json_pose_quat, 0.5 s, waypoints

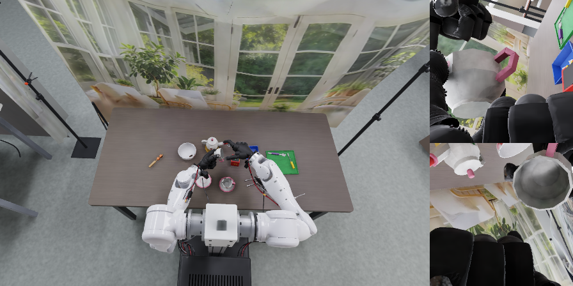R 458 -45 231, -9 95 -31, -98 -14 -14, 74, tips -18 -96 203, -8 -193 200, -3 -123 118, 10 -123 107, 24 -121 99. L 439 -4 199, 20 -82 53, 67 -28 -68, 56, tips -37 105 201, -32 175 200, -28 122 116, -12 121 111, 6 120 103. Camera -155 36 1408, 49 -1 -87, 2 -100 2
{"right": {"position": [0.458, -0.045, 0.231], "rotation": [0.425, -0.637, 0.498, 0.406], "gripper": 0.074, "thumb": [-0.018, -0.096, 0.203], "index": [-0.008, -0.193, 0.200], "middle": [-0.003, -0.123, 0.118], "ring": [0.010, -0.123, 0.107], "little": [0.024, -0.121, 0.099]}, "left": {"position": [0.439, -0.004, 0.199], "rotation": [0.367, 0.093, 0.473, -0.795], "gripper": 0.056, "thumb": [-0.037, 0.105, 0.201], "index": [-0.032, 0.175, 0.200], "middle": [-0.028, 0.122, 0.116], "ring": [-0.012, 0.121, 0.111], "little": [0.006, 0.120, 0.103]}}

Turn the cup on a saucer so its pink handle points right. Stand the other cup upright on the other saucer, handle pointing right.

{"right": {"position": [0.458, -0.044, 0.232], "rotation": [0.426, -0.637, 0.497, 0.406], "gripper": 0.076}, "left": {"position": [0.443, -0.012, 0.205], "rotation": [0.370, 0.050, 0.437, -0.818], "gripper": 0.013, "thumb": [-0.038, 0.105, 0.201]}}
